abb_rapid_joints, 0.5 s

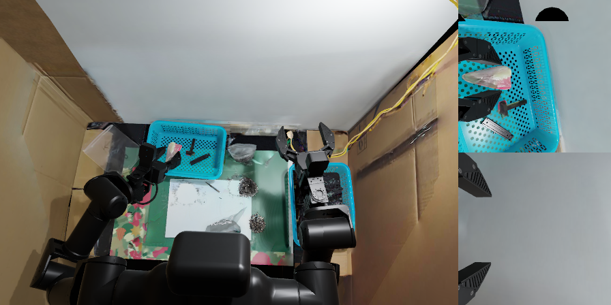R joints 6 -8 -12 -160 -17 72 4, 482 -242 278, 96 13 -24, 13 -99 1, 108. L joints 3 43 -8 -128 61 58 26, 453 188 24, 66 -22 -72, -31 -95 0, 48. Camera 80 -49 1229, 30 2 -95, 3 -100 -1
T_ROB_R: MoveAbsJ [6.4,-7.6,-12.5,-159.8,-17.3,71.6,3.6], vmax, fine, tool0;
T_ROB_R: g_MoveTo 107.8;
T_ROB_L: MoveAbsJ [3.3,42.9,-8.5,-128.1,61.2,57.8,26.4], vmax, fine, tool0;
T_ROB_L: g_MoveTo 47.8;

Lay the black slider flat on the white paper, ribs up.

T_ROB_L: MoveAbsJ [-1.0,42.1,-3.9,-131.5,71.8,66.9,33.7], vmax, fine, tool0;
T_ROB_L: g_MoveTo 46.8;
